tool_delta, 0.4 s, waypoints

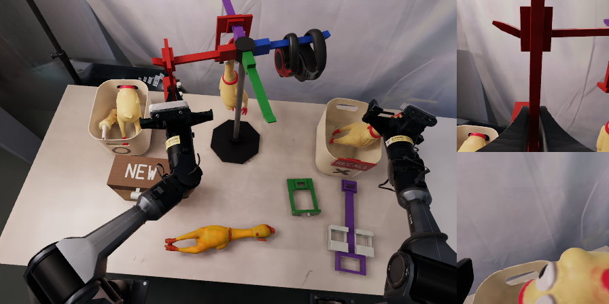R 465 614 433, 25 29 92, 92 22 -32, 99. L -119 520 408, -19 1 98, 98 5 19, 8. Camera 902, 2 90 44, 100 -2 0

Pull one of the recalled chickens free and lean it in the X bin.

R487493487498494499501 L498506500501500496492
